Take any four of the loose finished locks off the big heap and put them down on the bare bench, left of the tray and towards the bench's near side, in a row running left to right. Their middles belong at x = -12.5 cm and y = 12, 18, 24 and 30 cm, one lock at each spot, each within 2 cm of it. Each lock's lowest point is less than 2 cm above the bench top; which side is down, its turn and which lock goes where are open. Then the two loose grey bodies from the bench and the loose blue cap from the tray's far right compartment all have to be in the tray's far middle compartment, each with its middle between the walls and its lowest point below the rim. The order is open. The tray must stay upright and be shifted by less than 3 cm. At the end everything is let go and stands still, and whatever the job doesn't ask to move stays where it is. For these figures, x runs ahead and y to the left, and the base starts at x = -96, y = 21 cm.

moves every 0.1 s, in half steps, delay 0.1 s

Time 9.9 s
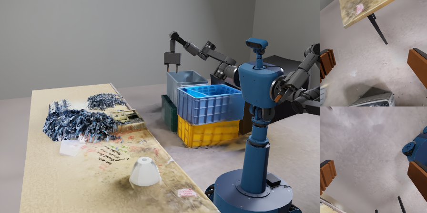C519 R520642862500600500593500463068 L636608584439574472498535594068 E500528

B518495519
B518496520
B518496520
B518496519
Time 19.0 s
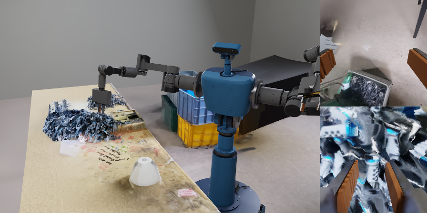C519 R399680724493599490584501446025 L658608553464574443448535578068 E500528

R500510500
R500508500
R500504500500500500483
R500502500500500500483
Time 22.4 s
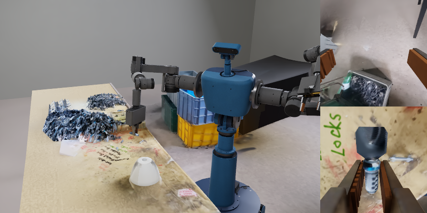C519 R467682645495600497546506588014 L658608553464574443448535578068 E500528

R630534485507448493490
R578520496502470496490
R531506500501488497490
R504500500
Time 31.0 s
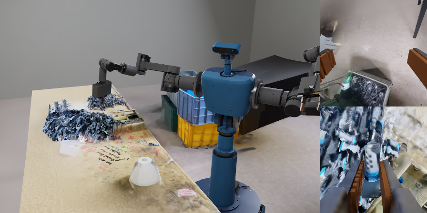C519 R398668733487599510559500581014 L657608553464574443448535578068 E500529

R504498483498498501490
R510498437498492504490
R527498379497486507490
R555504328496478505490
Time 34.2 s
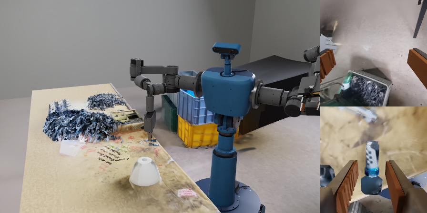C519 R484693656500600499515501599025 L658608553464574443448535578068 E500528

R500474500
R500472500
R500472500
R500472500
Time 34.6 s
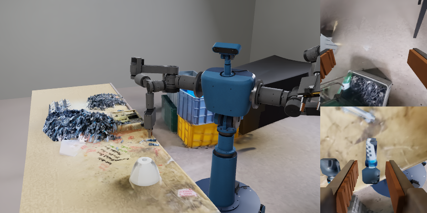C519 R484688656500600499516501599025 L658608553464574443448535578068 E500528

R499470498
R499470498
R500472500
R500478500
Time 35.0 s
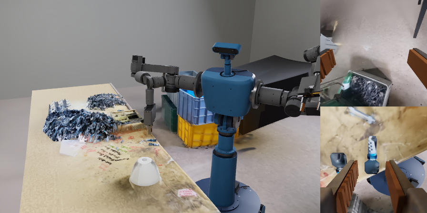C519 R484682656500600499516501599025 L658608553464574443448535578068 E500528

R500488500
hold
hold
hold
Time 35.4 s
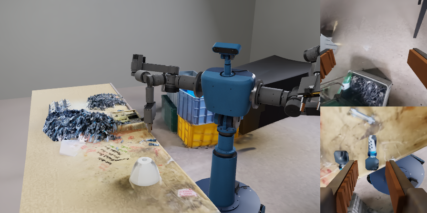C519 R484680656500600499516501599025 L658608553464574443448535578068 E500528

R486498500501508502500
R450492503499528503500
R406482512499554503500
R366476527498578504500
R340474551498594504500
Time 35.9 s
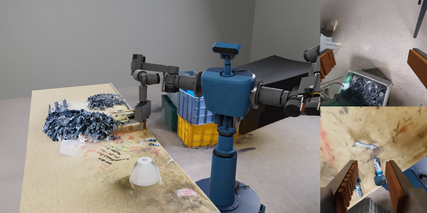C519 R470677658498600499544501590025 L658608553464574443448535578068 E500528

R334474578501604502500
R337476605503610501500
R353482623502606499500
R381490626502598499500
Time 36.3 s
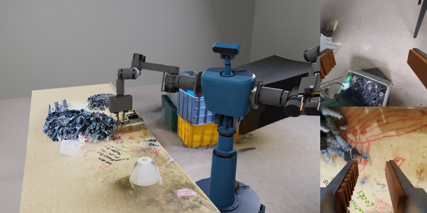C519 R435672676497600502595502533025 L658608553464574443448535578068 E500528

R407494622503586498500
R437498599502564496500
R468500558501536497500
R489500524500514500500
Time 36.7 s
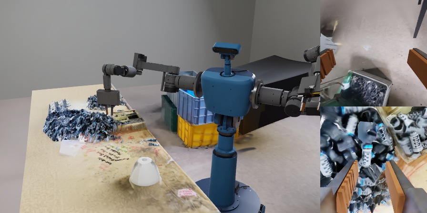C519 R418671699501600505597500477025 L658608553464574443448535578068 E500528

R498500504
hold
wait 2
R500512500
R500524500
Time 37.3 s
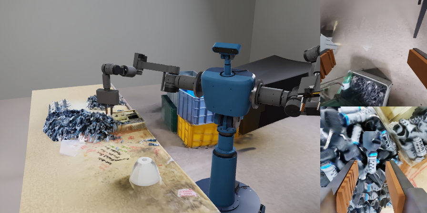C519 R417671701501600505596500474025 L658608553464574443448535578068 E500528

R499528503
R499526503501502497500
R500526500
R500524500
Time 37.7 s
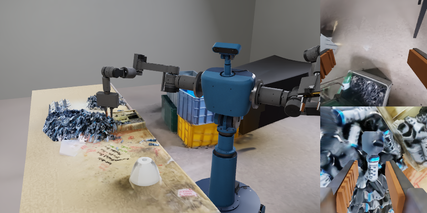C519 R417676701501600505596500473025 L658608553464574443448535578068 E500528

R500520500
R500516500
R500510500
R500508500
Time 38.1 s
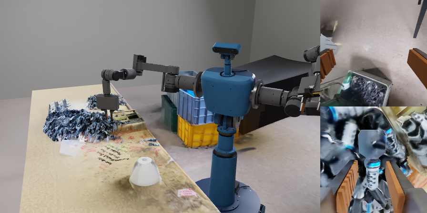C519 R417680701502600505596500473025 L658608553464574443448535578068 E500528

R500504500500500500482
R500502500500500500482
R500500500500500500494
R500500500500500500495
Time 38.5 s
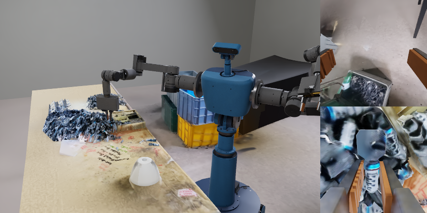C519 R417681700502600505596500473014 L658608553464574443448535578068 E500528

R500500500500500500494
R500490500
R501480502
R499474503
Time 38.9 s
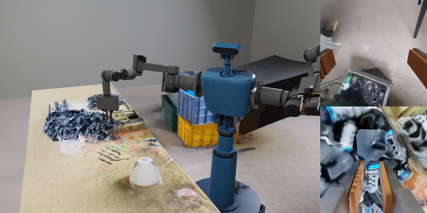C519 R417680701502600505596500473014 L658608553464574443448535578068 E500528

R500472500
R499472498
R499472498
R500472500
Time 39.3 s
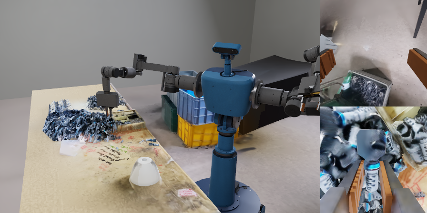C519 R417674701502600505596500472014 L658608553464574443448535578068 E500529

R500474500
R500484500
R500496500
R500500500
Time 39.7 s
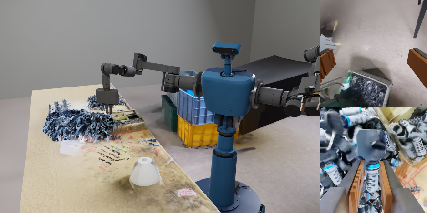C519 R417670701502600505596500473014 L658608553464574443448535578068 E500529

hold
R505502490501492502490
R523506465499470503490
R549512436499444503490
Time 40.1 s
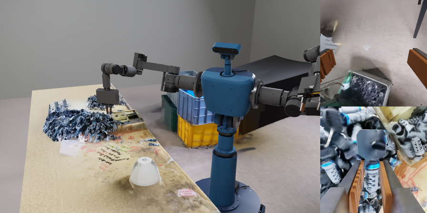C519 R418670699501600505598500478014 L658608553464574443448535578068 E500529

R576522414499422503490
R604530406499406503490
R628536410498398501490
R650542422499392498490
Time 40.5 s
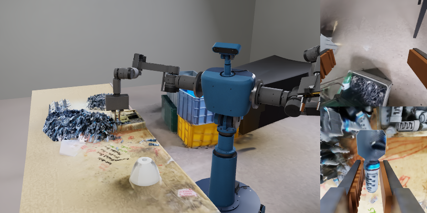C519 R436675681496600503592503540014 L657608553464574443448535578068 E500529

R660544442501394494490
R657544465501402494490
R640538485500416493490
R606528499500436493490
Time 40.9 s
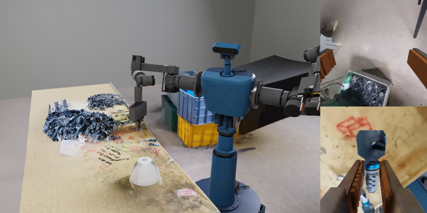C519 R468684670498600500539501592014 L658608553464574443448535578068 E500529

R565516502500462496490
R524506501502488499490
R504500500
hold
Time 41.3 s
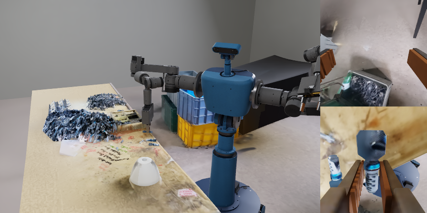C519 R480687670500600500516499599014 L658608553464574443448535578068 E500529

hold
hold
R500510500497498499490
R500518500
R498524501
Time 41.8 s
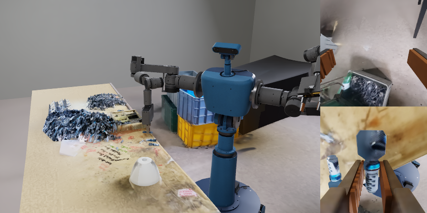C519 R480688670500600500515500599014 L658608553464574443448535578068 E500529

R500526500
R500520500
R501514502
R500506500500500500514
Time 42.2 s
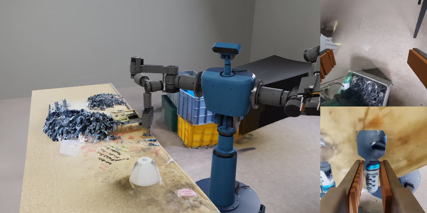C519 R480693670500600500515500599014 L658608553464574443448535578068 E500528

R500502500500500500511
hold
hold
hold
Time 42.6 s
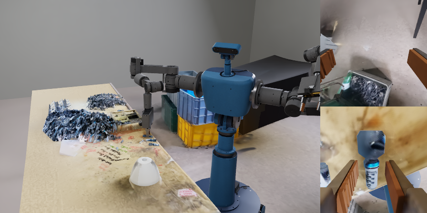C519 R480693670500600500515500599025 L658608553464574443448535578068 E500529

hold
R500490500
R500480500
R500474500
R500472500
R499472498
